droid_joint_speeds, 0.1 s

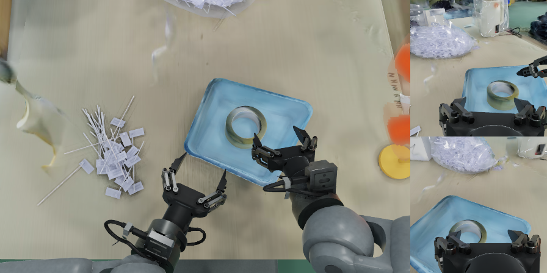R joints 34 32 -97 130 110 5 57, 481 -146 154, 72 13 -68, 18 -98 0, 88. L joints 14 -42 60 -133 -74 14 -66, 408 6 172, 79 -35 -50, -40 -92 0, 89. Camera 296 3 853, 24 0 -97, 0 -100 -1

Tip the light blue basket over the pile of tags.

done
